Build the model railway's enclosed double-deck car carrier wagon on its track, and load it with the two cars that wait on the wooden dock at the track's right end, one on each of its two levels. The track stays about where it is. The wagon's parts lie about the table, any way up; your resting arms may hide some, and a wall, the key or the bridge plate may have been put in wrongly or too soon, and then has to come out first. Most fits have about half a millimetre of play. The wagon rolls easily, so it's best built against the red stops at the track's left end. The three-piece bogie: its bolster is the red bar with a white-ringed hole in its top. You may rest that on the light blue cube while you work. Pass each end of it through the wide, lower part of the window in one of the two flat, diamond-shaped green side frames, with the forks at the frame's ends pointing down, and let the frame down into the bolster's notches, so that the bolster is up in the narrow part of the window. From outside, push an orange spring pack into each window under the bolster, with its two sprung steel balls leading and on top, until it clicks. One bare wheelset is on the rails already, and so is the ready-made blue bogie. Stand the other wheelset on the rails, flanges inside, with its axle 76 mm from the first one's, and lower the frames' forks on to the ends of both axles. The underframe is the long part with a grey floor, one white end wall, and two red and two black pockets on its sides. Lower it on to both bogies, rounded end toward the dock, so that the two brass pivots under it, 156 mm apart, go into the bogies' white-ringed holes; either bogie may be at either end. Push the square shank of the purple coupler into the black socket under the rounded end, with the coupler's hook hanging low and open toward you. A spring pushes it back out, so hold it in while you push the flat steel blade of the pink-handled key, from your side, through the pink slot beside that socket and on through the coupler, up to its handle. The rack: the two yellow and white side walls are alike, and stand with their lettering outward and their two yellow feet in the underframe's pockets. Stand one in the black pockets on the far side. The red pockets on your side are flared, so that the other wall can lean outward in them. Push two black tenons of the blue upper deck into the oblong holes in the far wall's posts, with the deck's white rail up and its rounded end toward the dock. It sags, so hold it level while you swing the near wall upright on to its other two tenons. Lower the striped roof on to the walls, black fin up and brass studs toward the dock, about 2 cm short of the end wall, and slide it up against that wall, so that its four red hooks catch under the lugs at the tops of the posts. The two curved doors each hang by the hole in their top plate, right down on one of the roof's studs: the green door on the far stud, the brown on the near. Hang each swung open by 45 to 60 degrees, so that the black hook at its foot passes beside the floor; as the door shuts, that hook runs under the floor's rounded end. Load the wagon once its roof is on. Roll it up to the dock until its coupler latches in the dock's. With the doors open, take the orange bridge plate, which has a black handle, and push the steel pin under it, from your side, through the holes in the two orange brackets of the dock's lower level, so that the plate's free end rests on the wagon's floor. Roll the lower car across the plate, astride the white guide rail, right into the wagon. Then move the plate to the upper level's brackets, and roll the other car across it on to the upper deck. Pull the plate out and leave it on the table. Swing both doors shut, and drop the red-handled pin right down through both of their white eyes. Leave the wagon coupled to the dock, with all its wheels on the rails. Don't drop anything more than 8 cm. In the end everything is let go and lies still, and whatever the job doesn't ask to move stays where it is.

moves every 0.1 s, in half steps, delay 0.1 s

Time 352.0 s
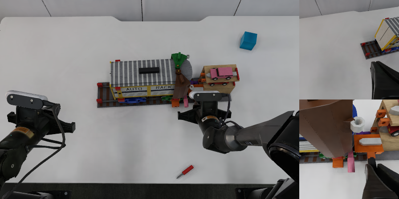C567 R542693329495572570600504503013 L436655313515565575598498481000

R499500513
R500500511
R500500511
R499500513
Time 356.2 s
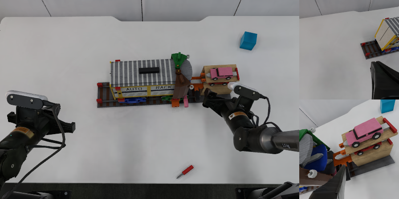C567 R560683333491560580589540480098 L436655313515565575598498481000

R545466533514532577500
R540468531512528578500
R535468530511526578500
R529476531508520573500
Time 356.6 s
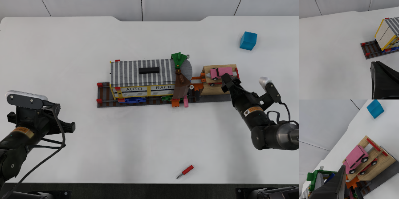C567 R569677339486548587558575468098 L436655313515565575598498481000

R525480531506514567500
R515486533505508550500
R507490532504504538500
R501498526503502521500
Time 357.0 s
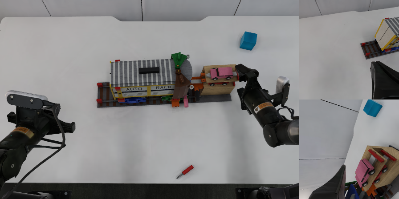C567 R573674344480539590525591466098 L436655313515565575598498481000

R498502521502500510500
R499504512
R499502507
R498502505
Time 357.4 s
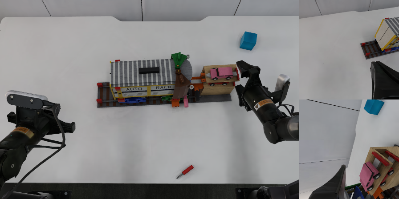C567 R573674346479537590519592467098 L436655313515565575598498481000

R498502505
R498502505
hold
hold
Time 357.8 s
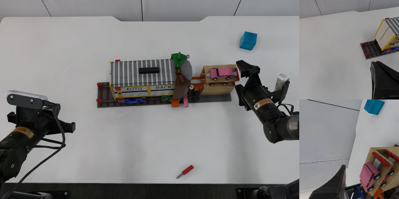C567 R573675347478537590519593467098 L436655313515565575598498481000

hold
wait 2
R500502504
R499504512
R499504512
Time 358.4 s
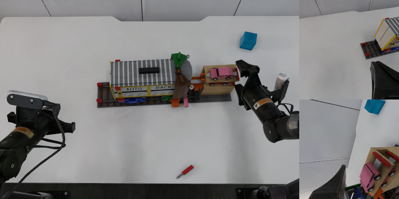C567 R572675347478537590519593467098 L436655313515565575598498481000

R497504512
R497506512
R498504510
R499504512
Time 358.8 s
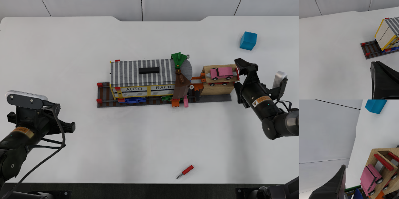C567 R572676349477537590519593467098 L436655313515565575598498481000

R499506513
R499506513
R499506513
R499504513
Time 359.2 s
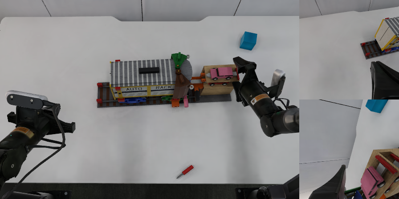C567 R571677351477537590519593467098 L436655313515565575598498481000

R499504512
R499506513
R499508513
R500506511
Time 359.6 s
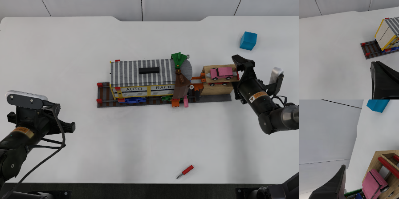C567 R571677353477536590519593468098 L436655313515565575598498481000

R494506507
R491504504
R492504501
R498504501
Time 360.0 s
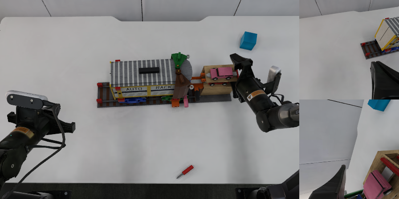C567 R569677355477536590519593468098 L436655313515565575598498481000

R502504499
R502504499
R502504499
R497504499499504503500
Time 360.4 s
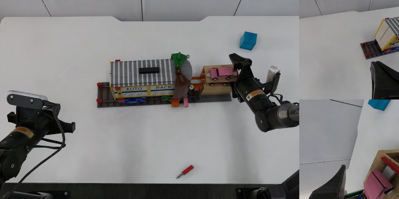C567 R569677355477536591519593468098 L436655313515565575598498481000

R490504498498506510500
R488502497498506514500
R486500498499506513500
R485500496499504513500
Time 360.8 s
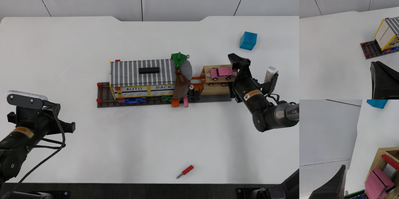C567 R568678355478536591515593467098 L436655313515565575598498481000

R485500496499504512500
R486500493498504510500
R484502494498504510500
R486502493500502509500
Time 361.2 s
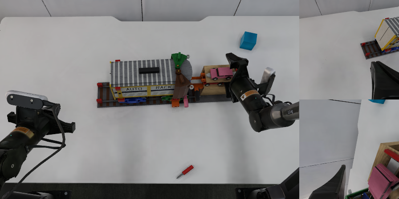C567 R565677355477535591509594467098 L436655313515565575598498481000

R486502493500502509500
R485502491500502509500
R485504491497502508500
R485504491497502508500
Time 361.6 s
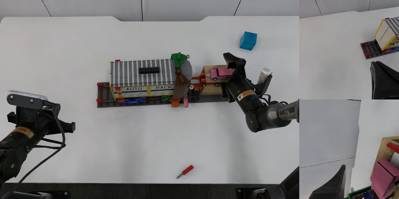C567 R562677355477533591506594467098 L436655313515565575598498481000

R485504491497500508500
R486504493497500508500
R486504493497500508500
R483504492499500507500
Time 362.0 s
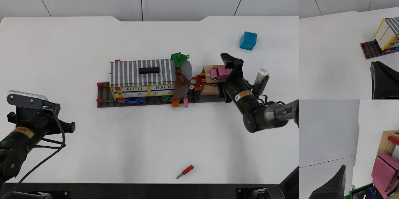C567 R560677355475533591503594466098 L436655313515565575598498481000

R486504493499500507500
R484502494499500507500
R484502494499500507500
R487502495498500505500
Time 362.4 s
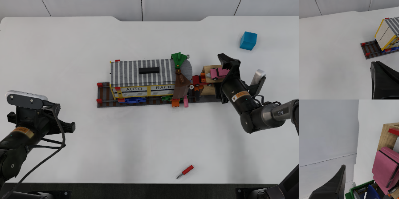C567 R557677354474533591500594466098 L436655313515565575598498481000

R487502495498500505500
R485502496499498507500
R485502496498498505500
R483500497500498504500
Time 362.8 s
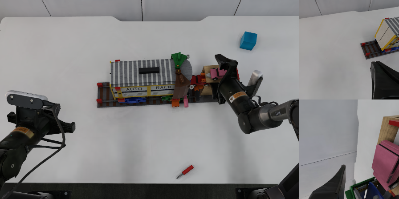C567 R555678354472533590498594465098 L436655313515565575598498481000

R482498499500498504500
R484498498
R485498500501498506500
R485498500501498506500
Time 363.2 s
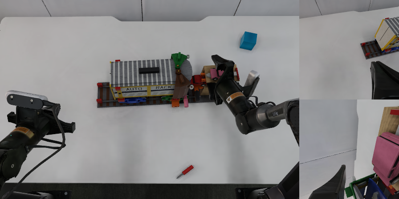C567 R552678353470533590498594465098 L436655313515565575598498481000

R485498500
R483496501500496504500
R481496502502496504500
R483496501500496504500
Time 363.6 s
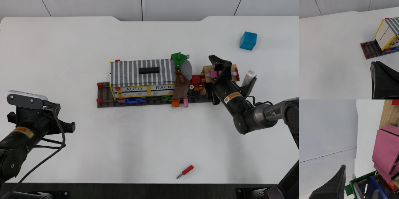C567 R550678353468532589496594465098 L436655313515565575598498481000

R482498499499494503500
R482500499499494503500
R481500497499494503500
R479502496499494503500
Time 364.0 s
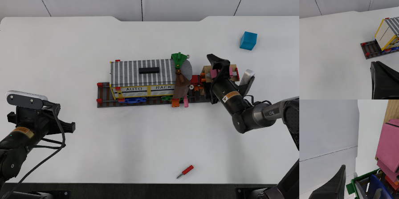C567 R548677354467531589496594465098 L436655313515565575598498481000

R476502495499492503500
R477502497498492501500
R477500497498492501500
R477502497498492501500
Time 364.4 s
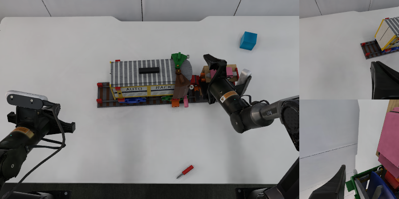C567 R545677354464531588496594465098 L436655313515565575598498481000

R479504496498492501500
R479504496498492501500
R478504494498490501500
R478504494498492501500
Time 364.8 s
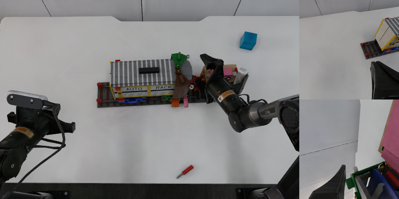C567 R542677354461531587497594466098 L436655313515565575598498481000

R478504494498490501500
R477504497497490499500
R479502496497492499500
R479504496497492499500
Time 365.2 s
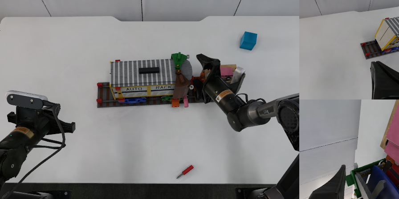C567 R540677354458530586498594466098 L436655313515565575598498481000

R478504494497490499500
R481504495499490498500
R478504494499490498500
R478504494499490498500
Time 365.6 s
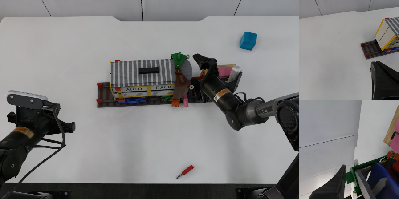C567 R537677354455530584499594466098 L436655313515565575598498481000

R478504494499490498500
R485504496497492499500
R489504496
R494506496
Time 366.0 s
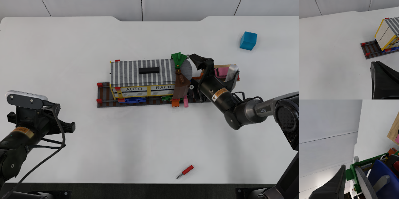C567 R535677354452530582501594466098 L436655313515565575598498481000

R496506495
R496504495
R496504495
R498506496
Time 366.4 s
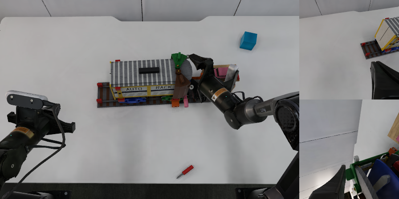C567 R534677354451530582501594466098 L436655313515565575598498481000

R498504496
hold
hold
hold
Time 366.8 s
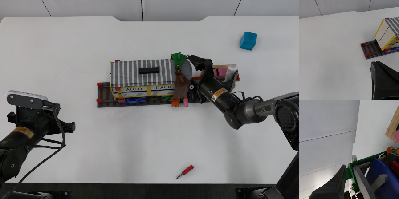C567 R534678353451532581502594465098 L436655313515565575598498481000

hold
R496498500
R493500499
R491500500
R492502501
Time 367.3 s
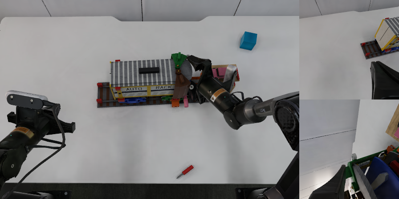C567 R533678353450532581502594465098 L436655313515565575598498481000

R495500504
R500500504
R503500507
R505500507
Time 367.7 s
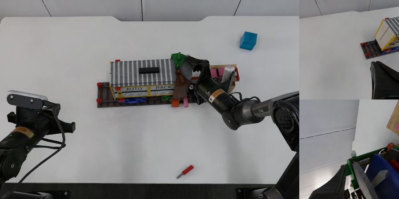C567 R531678352449532580503593464098 L436655313515565575598499481000

R505500507
R505498507
R502498505
R502498504
hold
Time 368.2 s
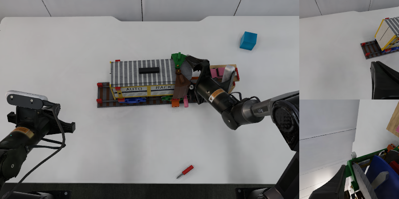C567 R532678353450532581502594465098 L436655313515565575598499481000

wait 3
R505498496
R511496491
R509496491
R508498492
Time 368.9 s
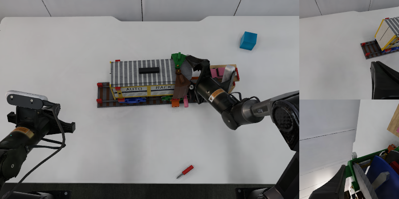C567 R532678353450531581502594465098 L436655313515565575598499481000

R506498493
R507498495
R513494485
R521490478
R526486465500500496500
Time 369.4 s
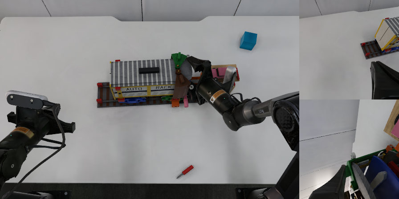C567 R533678352451532581502594465098 L436655313515565575598499481000

R529484457502500490500
R528484450508498474500
R529484446512496462500
R526490445515496445460
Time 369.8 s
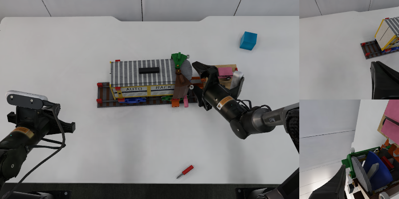C567 R538675345452533582510594468098 L436655313515565575598499481000

R521498443517494434460
R517508444514490424460
R518514446513488420465
R517520449507486418478
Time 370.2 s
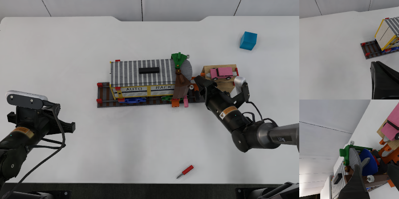C567 R540672337461539584545587480045 L436655313515565575598499481000

R514524452506484419492
R511532460499480419500
R509536465497478418500
R503544472489476420500
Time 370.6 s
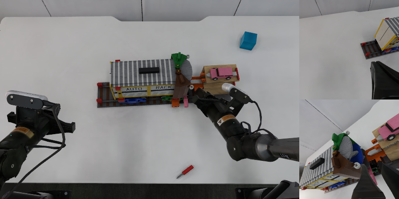C567 R542674331471548583577563490030 L436655313515565575598499481000

R498544481486478423500
R496548491481482432500
R498554495478484440500
R497552499478490455500
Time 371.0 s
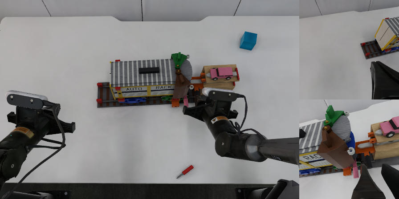C567 R542681328488563577598520500030 L436655313515565575598499481000

R496546502482492469500
R495534502486496484500
R495524502491498495500
R495516502
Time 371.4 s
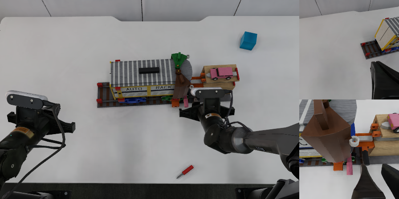C567 R543687329497570571600502503030 L436655313515565575598499481000

R496510500
R495508498
R493508499
R493506499
R493506499
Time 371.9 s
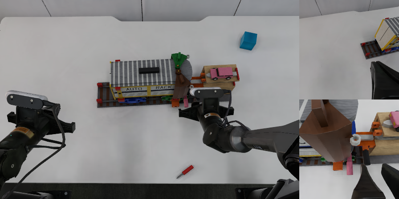C567 R543688329497571571600501503030 L436655313515565575598499481000

R495504498
R497504499
hold
hold
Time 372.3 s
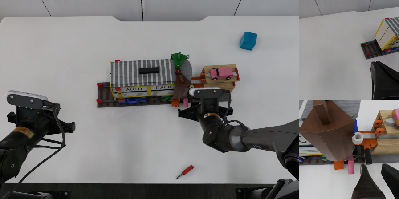C567 R542688329496572570600502503030 L436655313515565575598499481000

hold
hold
R501506506
R499512513
R498520521502500499500
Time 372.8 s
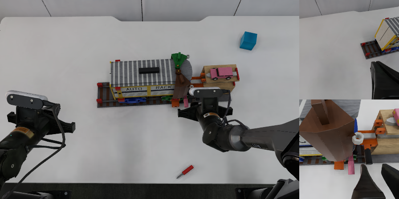C567 R542689329496572570600502503030 L436655313515565575598499481000

R497522523
R499514518
R502508519
R502506519
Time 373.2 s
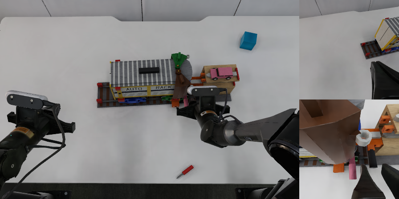C567 R541693332496573569600502504030 L436655313515565575598499481000

R502506519
R503504516
R503504516
R504504518
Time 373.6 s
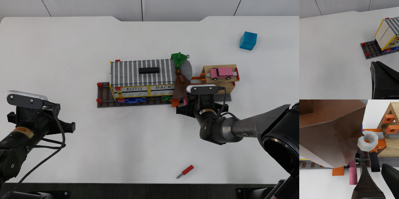C567 R541695334496573568600502504030 L436655313515565575598499481000

R503502516
R503498512
R504496509
R503494507
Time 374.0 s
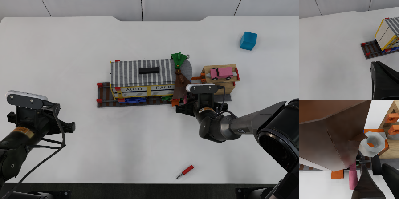C567 R541697335496573568600502504030 L436655313515565575598499481000

R503494507
R502492505
R502492505
R504494505504500498470
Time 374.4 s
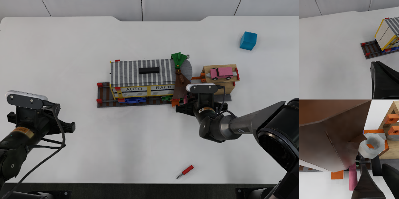C567 R541696336496572569600502504030 L436655313515565575598499481000

R503496503504500498470
R501498502502500499485
R498498501502500499488
R500498500502500499488
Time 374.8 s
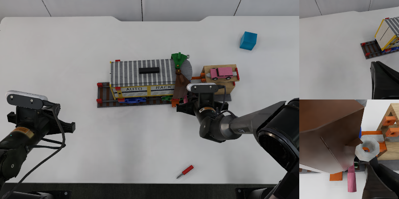C567 R542696336497572570600502503013 L436655313515565575598499481000

R501498502502500499488
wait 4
R500498496
R499500492
R499500492
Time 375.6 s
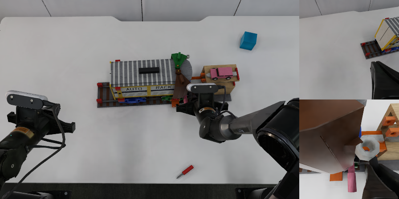C567 R542696336497571570600502503013 L436655313515565575598499481000

R499500492
R499500492
R500500500
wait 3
R499500494
R498500490498498501490
R499500492
R499500492
R499500492
R500500491
R499500492
R499500492
R500500485
